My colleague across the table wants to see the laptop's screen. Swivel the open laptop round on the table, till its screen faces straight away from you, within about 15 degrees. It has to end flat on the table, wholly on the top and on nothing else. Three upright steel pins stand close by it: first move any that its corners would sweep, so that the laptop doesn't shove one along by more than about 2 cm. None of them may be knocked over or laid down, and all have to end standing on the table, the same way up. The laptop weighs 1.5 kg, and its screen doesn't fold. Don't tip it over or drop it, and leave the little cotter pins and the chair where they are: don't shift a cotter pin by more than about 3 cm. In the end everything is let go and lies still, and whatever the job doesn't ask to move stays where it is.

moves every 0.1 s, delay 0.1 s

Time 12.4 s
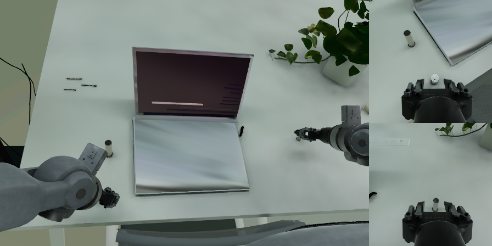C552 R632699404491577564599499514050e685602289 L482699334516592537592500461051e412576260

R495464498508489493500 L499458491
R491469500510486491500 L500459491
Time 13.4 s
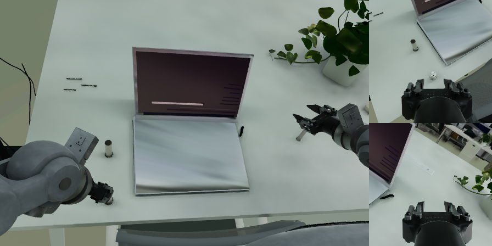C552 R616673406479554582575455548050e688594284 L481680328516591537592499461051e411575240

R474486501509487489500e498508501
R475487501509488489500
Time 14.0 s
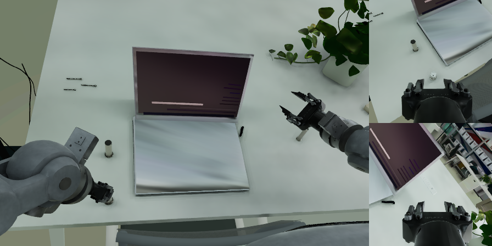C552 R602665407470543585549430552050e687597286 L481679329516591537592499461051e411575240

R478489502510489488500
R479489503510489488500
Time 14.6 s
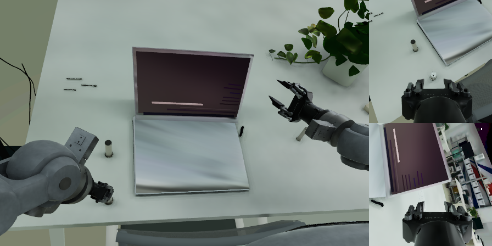C552 R590658409459533585516410542050e685597291 L481679329516591537592499461051e411575240

R484490504510489488500
R485489505510489487500
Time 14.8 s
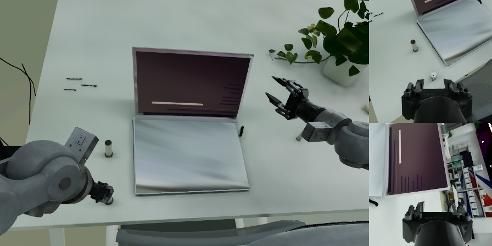C552 R586655409455530584504407535050e685597292 L481679329516591537592499461051e411575240

R486490505510490487500e497503505
R486490504510490487500e497503504
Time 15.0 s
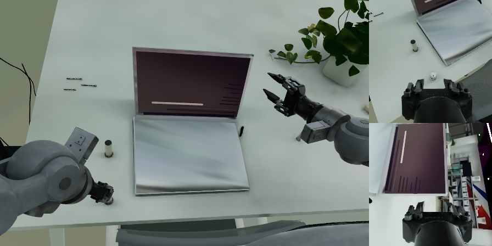C552 R583653410451528583493404528050e684597294 L481679329516591537592499461051e411575240

R487491504510490488500
R487491504510490488500
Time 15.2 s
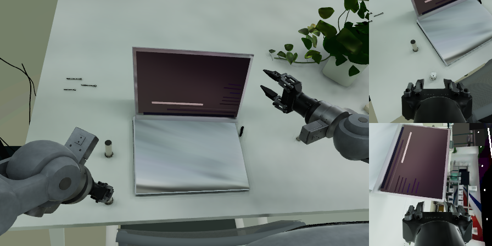C552 R580651410447526581482404519050e683598294 L481679329516591537592499461051e411575240

R488491505510490487500
R489491504510490487500
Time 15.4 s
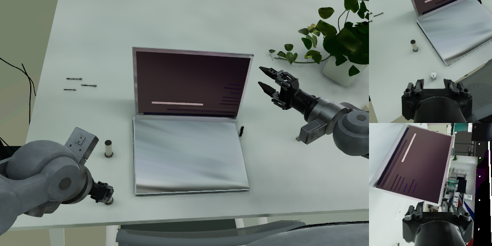C552 R577649411443525578472404510050e683597296 L481679329516591537592499461051e411575240

R490490505510490487500
R490491504510489487500
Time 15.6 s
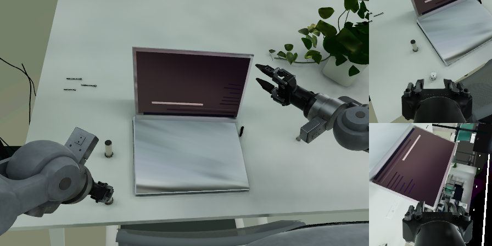C552 R574647411439524576463407500050e683596297 L481679329516591537592499461051e411575240

R490490504510489488500
R491491505510490488500
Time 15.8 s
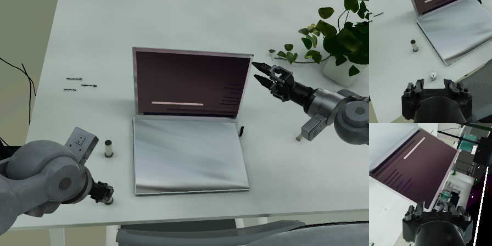C552 R571645411435524572455411490050e682595299 L481679329516591537592499461051e411575240

R491491504510489488500
R492491504510489488500
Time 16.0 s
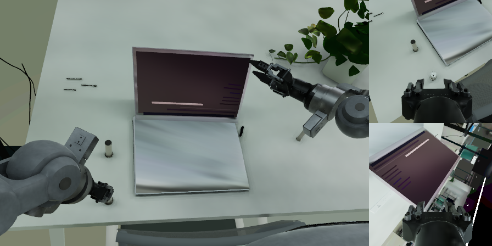C552 R568643412431525567448418477050e681594301 L481679329516591537592499461051e411575240

R494492505510489488500
R493492504510488488500
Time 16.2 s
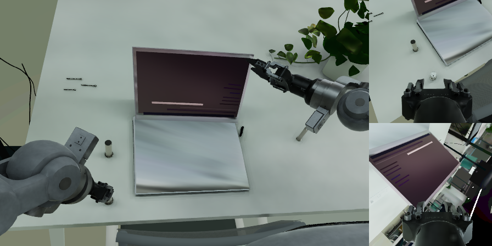C552 R567642412428526565444423469050e681593302 L481679329516591537592499461051e411575240

R494492504509488488500e496499507
R495492505509488488500e496499507
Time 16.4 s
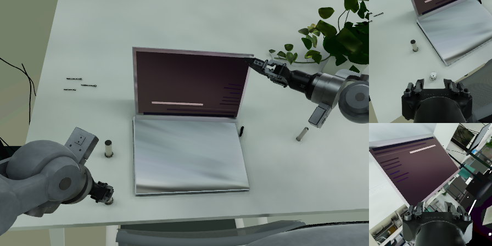C552 R565641412425528559441431458050e680592303 L481679329516591537592499461051e411575240

R495491505509488489500
R496492505509488489500
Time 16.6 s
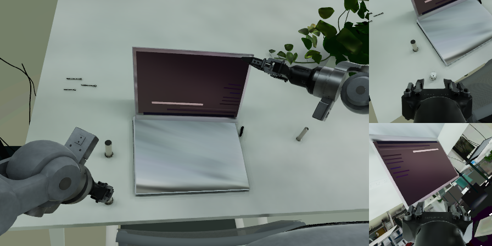C552 R564639412422531554440439448050e679592305 L481679329516591537592499461051e411575240

R496492505509488489500
R497494505508488488500
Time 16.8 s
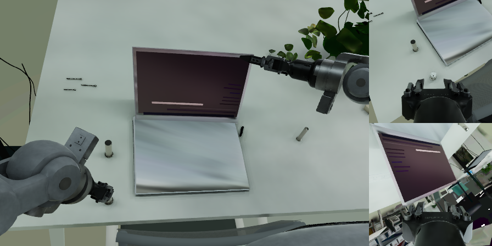C552 R563638413419533549441447439050e678590307 L481679329516591537592499461051e411575240

R497495505508487488500
R497494505508487488500
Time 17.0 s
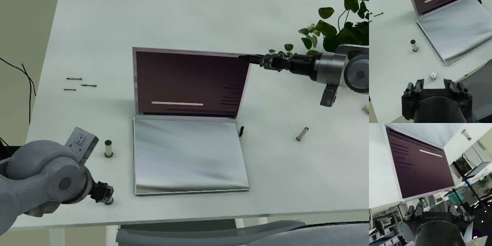C552 R561637413418538543444456430050e677589310 L481679329516591537592499461051e411575240

R498496506507487488500
R497495506507487488500
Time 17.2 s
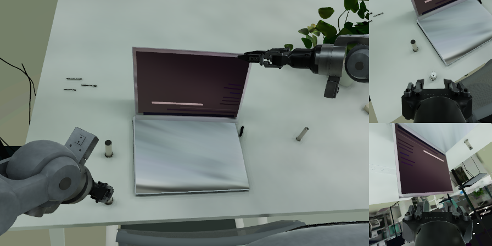C552 R561636413417543536448465422050e675587313 L481679329516591537592499461051e411575240

R498496507506487488500
R497497506506487488500
